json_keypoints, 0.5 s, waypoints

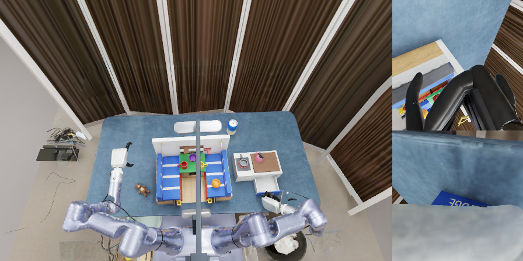R 240 -444 45, 54 -39 -74, 7 90 -43, 12, tips -15 98 113, -32 110 142, -31 77 88, -46 80 76, -61 81 63. L 446 352 225, 45 -56 -70, 85 2 52, 106, tips 27 66 137, 39 160 139, 32 81 73, 48 82 65, 64 82 55. Camera -92 9 1389, 51 -2 -86, -3 -100 0
{"right": {"points": [175.3, -396.8, 134.2, 239.2, -458.1, 51.7, 241.3, -429.6, 38.3], "thumb": [-15.1, 97.6, 113.3], "index": [-31.9, 109.9, 141.9], "middle": [-30.9, 77.4, 88.1], "ring": [-46.2, 79.6, 75.6], "little": [-61.1, 81.2, 63.4]}, "left": {"points": [392.9, 419.0, 308.9, 500.1, 353.6, 258.0, 392.8, 350.6, 191.9], "thumb": [27.4, 65.9, 137.5], "index": [39.3, 160.5, 138.7], "middle": [31.8, 81.4, 73.3], "ring": [48.4, 82.0, 65.2], "little": [64.3, 82.1, 55.4]}}

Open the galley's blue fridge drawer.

{"right": {"points": [175.1, -396.2, 137.4, 238.7, -471.4, 61.7, 242.5, -412.7, 34.3], "thumb": [-18.7, 92.3, 124.1], "index": [-32.8, 120.7, 145.3], "middle": [-30.8, 77.5, 88.0]}}
